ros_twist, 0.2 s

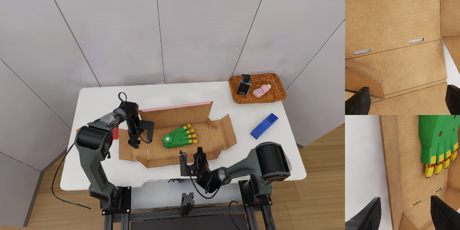R 138 -86 92, 61 2 -79, 79 4 61, 53. L 258 201 87, -22 1 -98, -97 4 22, 80. Camera -147 23 1051, 48 0 -88, -4 -100 -2

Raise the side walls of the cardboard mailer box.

right_twist: {linear: {x: 0.053, y: 0.023, z: -0.102}, angular: {x: -0.06, y: -0.07, z: 0.08}}
right_gripper: {position: 0.054}
left_twist: {linear: {x: 0.000, y: 0.000, z: 0.000}, angular: {x: 0.00, y: 0.00, z: 0.00}}
left_gripper: {position: 0.080}
